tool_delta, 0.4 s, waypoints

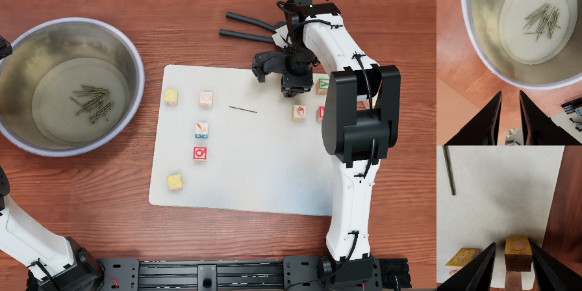R 187 836 429, 1 100 -4, 4 4 100, 51. L -453 661 329, -5 99 9, 77 10 -63, 27. Camera 856, 1 95 31, 100 -1 0

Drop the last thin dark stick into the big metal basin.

R504510479496501500501 L500500500500500500501
